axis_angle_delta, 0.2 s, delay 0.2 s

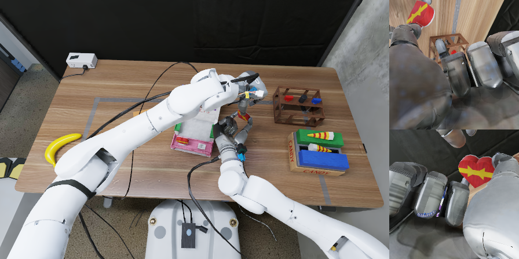R 558 -180 192, 75 -57 32, -65 -70 29, 45, tips -67 -138 231, -65 -195 232, -28 -145 132, -7 -147 129, 13 -153 122. L 563 -183 241, 21 12 -97, 74 -67 8, 29, tips -67 148 218, -67 186 219, -33 152 123, -12 153 120, 8 159 113. Camera 157 1 848, 46 0 -89, 1 -100 0

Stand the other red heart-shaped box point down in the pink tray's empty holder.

right position: 0.0 0.0 0.0; gripper: 3.2; thumb: 0.0 0.0 0.0
left position: 0.0 0.2 -2.5; rotation: -0.73 0.38 -0.56 1.3; gripper: 3.1; thumb: 0.0 0.0 0.0; index: 0.0 0.0 0.0
